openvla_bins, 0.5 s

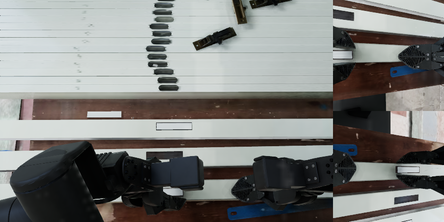R 145 153 736, -52 30 80, -3 -94 34, 0. L 22 160 735, 47 30 83, 2 94 -34, 27. Camera 781, 0 -35 -94

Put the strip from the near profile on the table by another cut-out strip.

128 128 128 128 128 128 0 129 128 127 129 129 129 0
